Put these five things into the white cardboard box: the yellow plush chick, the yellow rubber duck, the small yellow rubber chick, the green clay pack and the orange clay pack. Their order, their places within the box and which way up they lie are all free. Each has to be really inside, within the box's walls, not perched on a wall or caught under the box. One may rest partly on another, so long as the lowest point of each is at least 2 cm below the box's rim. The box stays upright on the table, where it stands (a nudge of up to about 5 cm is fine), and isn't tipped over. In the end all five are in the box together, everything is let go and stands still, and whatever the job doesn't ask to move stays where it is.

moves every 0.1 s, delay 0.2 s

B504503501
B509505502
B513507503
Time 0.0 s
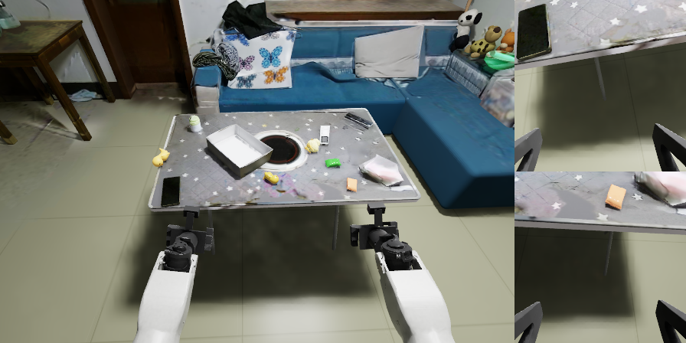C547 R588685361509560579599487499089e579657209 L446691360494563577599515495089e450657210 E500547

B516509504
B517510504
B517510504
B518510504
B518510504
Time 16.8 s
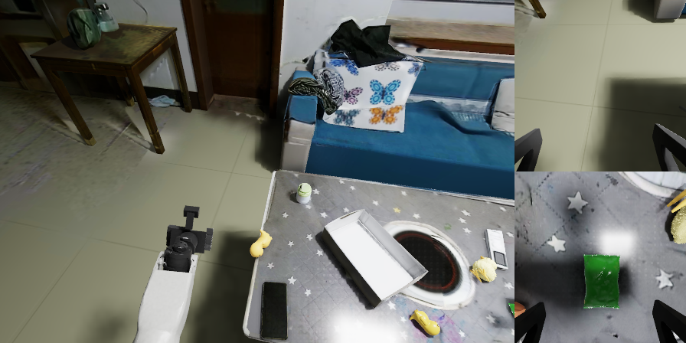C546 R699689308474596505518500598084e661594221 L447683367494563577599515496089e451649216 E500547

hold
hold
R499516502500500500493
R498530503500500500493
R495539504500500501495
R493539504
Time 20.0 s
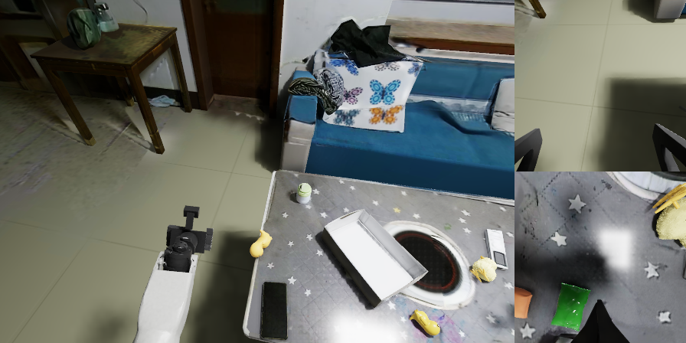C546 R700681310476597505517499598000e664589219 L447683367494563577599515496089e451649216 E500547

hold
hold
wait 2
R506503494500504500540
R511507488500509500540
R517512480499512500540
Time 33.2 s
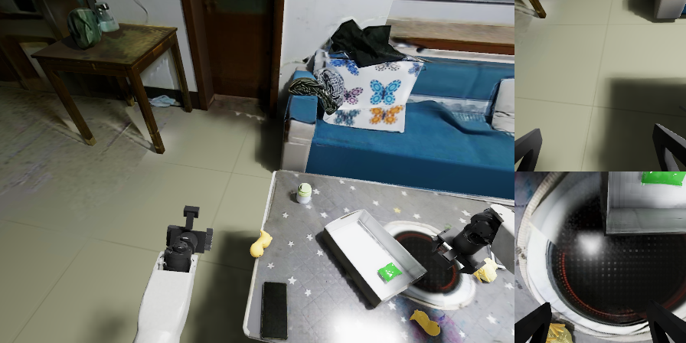C546 R645685340500600500454500589075e654603236 L447683367494563577599515496089e451649216 E500547

R539498501500501500507
R539498502500501500505
R539499502501501500507
R539500501
R525499500
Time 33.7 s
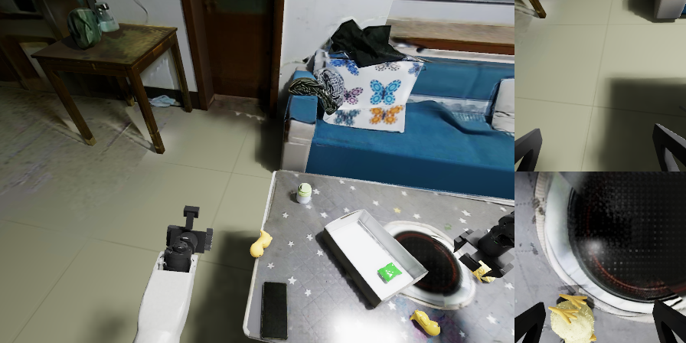C546 R664687339500600499454501589085e656600236 L447683367494563577599515496089e451649216 E500547

R522500501
R521503501
R521502503
R514502500
R508503500
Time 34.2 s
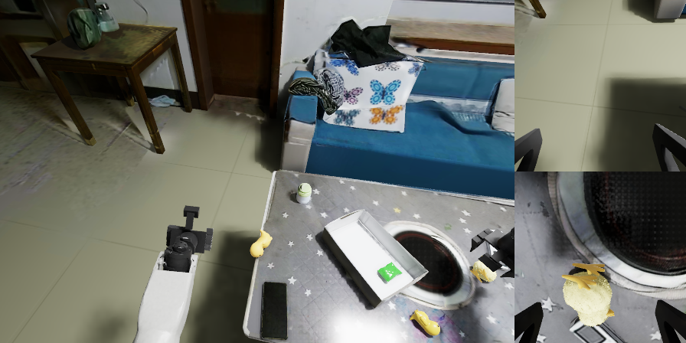C546 R678687339500600500455500589088e656599238 L447683367494563577599515496089e451649216 E500547

R507504501
R504502502
R505502501e501496505
R506503500e502495505
R508501501
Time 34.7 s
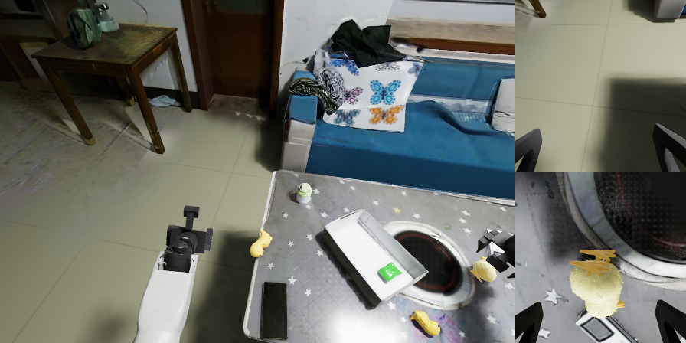C546 R683689339500600500455500589088e655599240 L447683367494563577599515496089e451649216 E500547

R510498502
R509499502
R507501501
R505501501
hold
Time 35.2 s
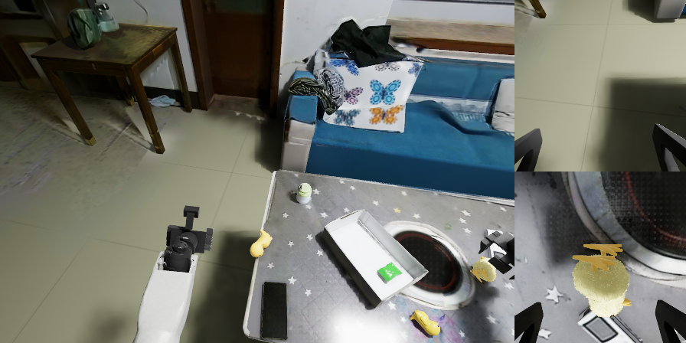C546 R686690339500600500455500589088e655598242 L447683367494563577599515496089e451649216 E500547

hold
R498500501
hold
hold
hold
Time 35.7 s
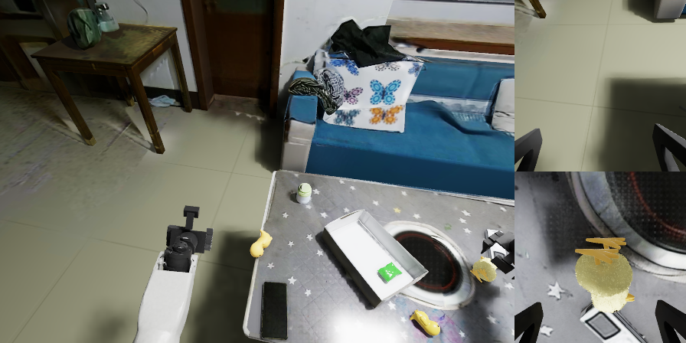C546 R687690339500600500455500589088e654599243 L447683367494563577599515496089e451649216 E500547

R500510502500502500500
R501519503500505500500
R499531503500504500500
R497537502
R497530501
R497519501
R499507501500500500460
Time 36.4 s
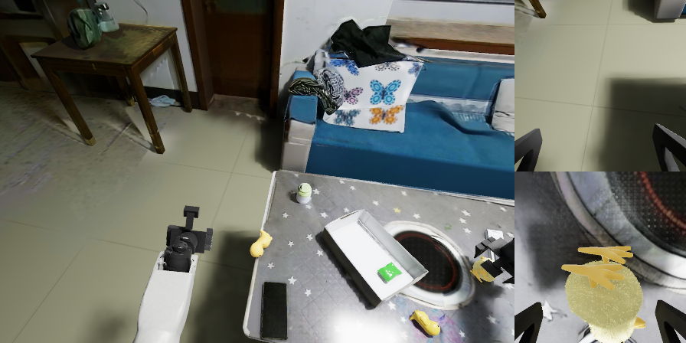C546 R688702339501600500459500591088e649604247 L447683367494563577599515496089e451649216 E500547

R502500501500500500460
R503498501500501500460
R503499500500501500460
R502499499500500500460
R502499500500500500460
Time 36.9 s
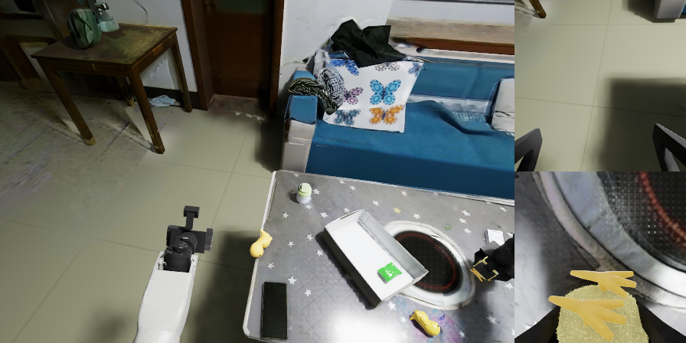C546 R687705340500600500458500591052e647606250 L447683367494563577599515496089e451649216 E500547

R501499500500500500460
R500478500
R501455500
R505438500e533466477
R510434498e533462479
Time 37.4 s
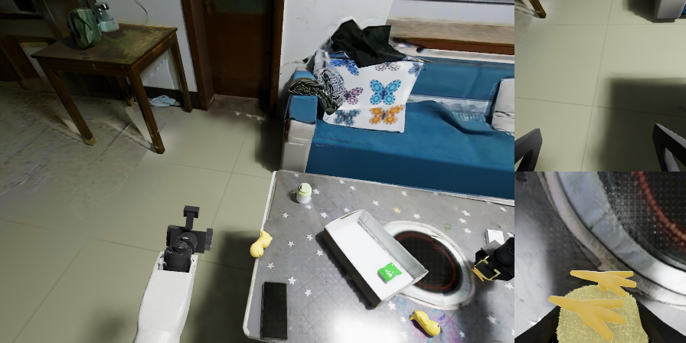C546 R686704339500600499459501591052e647605249 L447683367494563577599515496089e451649216 E500547

R510456498
R506482500
R499502499
R494508497
R496505498
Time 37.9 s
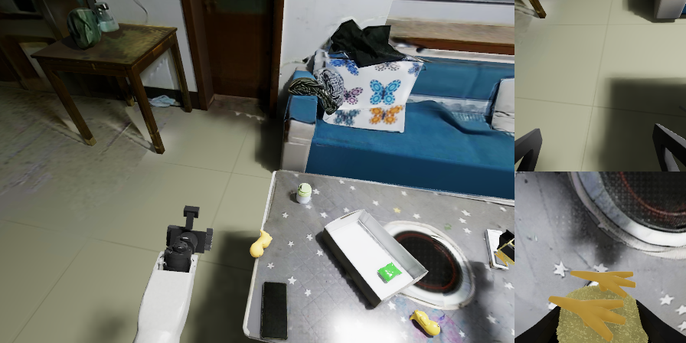C546 R689680341501600501458500591052e658593241 L447683367494563577599515496089e451649216 E500547

hold
hold
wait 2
R494500501
R488500502
R480500503
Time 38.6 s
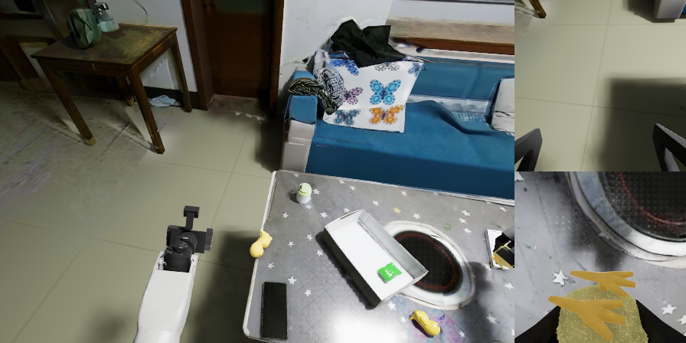C546 R687682340500600500458500591052e658594241 L447683367494563577599515496089e451649216 E500547

R474499504
R468499506
R464500506
R460501507
R458502507
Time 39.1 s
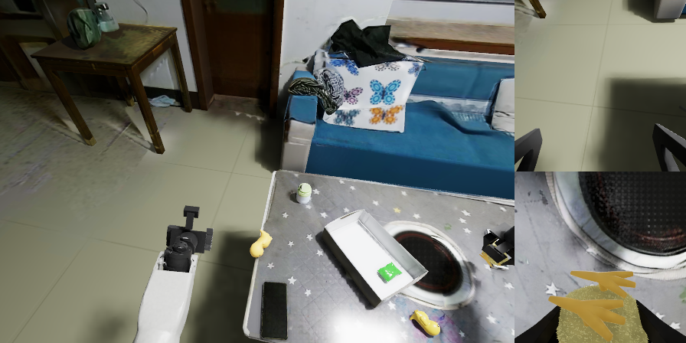C546 R678681342501600500460501591052e658595241 L447683367494563577599515496089e451649216 E500547

R459502506499498501490
R460501506
R460500507
R460499507
R460499508
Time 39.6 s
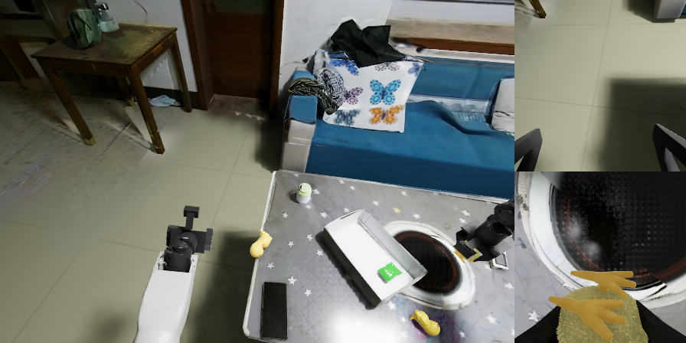C546 R662682345501600499458501591052e656598241 L447683367494563577599515496089e451649216 E500547

R460499508501498500490
R460499508
R460499508
R461498509
R460498509
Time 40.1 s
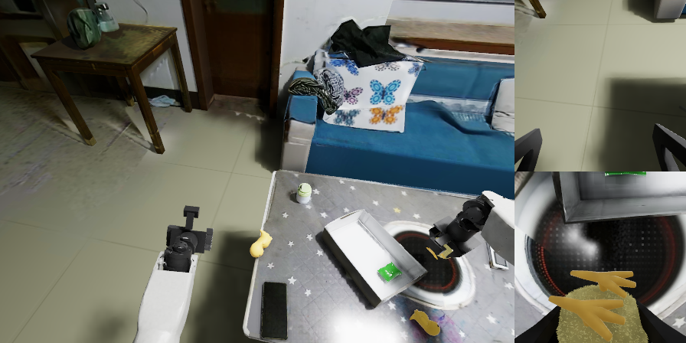C546 R643683348500600500458500591052e652602244 L447683367494563577599515496089e451649216 E500547

R459498509
R460498508
R460499509500498500490
R460499509
R460502509
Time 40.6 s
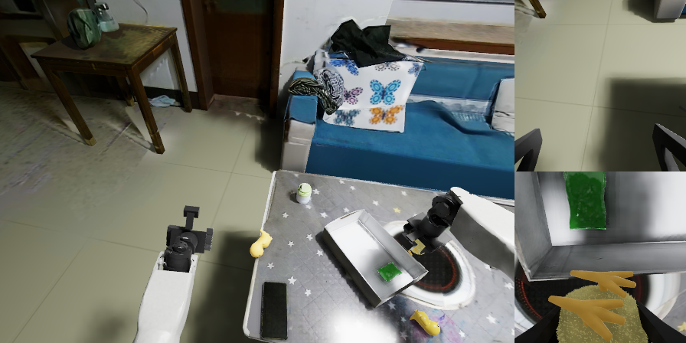C546 R623683352500600499457501590052e645608249 L447683367494563577599515496089e451649216 E500547

R460504509
R464513508
R468521506
R481515504
R492517502
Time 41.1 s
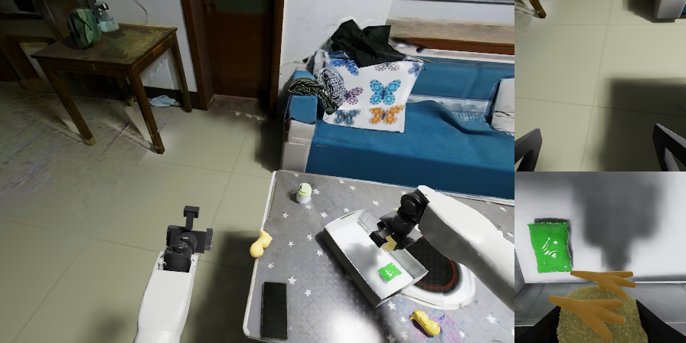C546 R605686356500600500456500590052e638614254 L447683367494563577599515496089e451649216 E500547

R499520501
R501521501
R499514500
R496510501
R498510500
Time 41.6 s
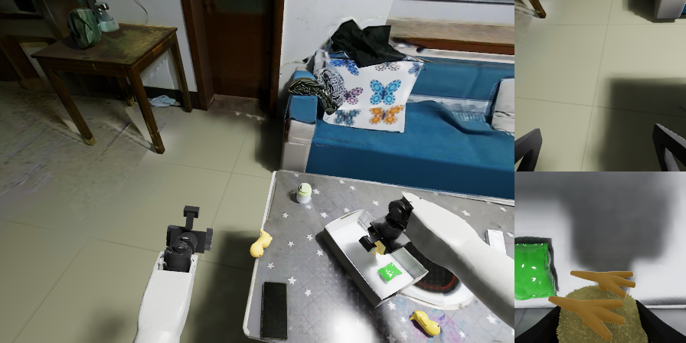C546 R602695357500600500457500590052e633617256 L447683367494563577599515496089e451649216 E500547

R499510500
R499510500
R500509499
R499508500500499500519
R499508500500499500519
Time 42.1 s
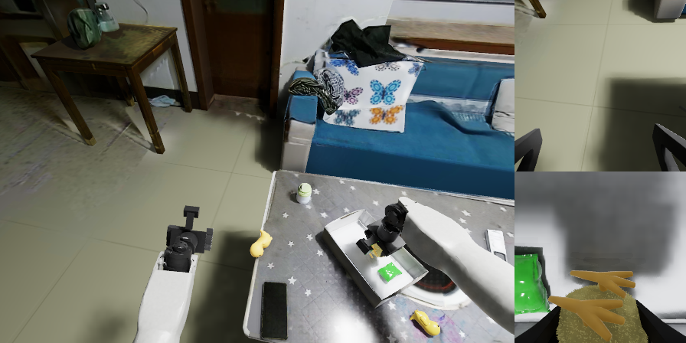C546 R601699357500600500456500590052e631619256 L447683367494563577599515496089e451649216 E500547

R499508499499499500517
R499505499
R499502500
hold
hold
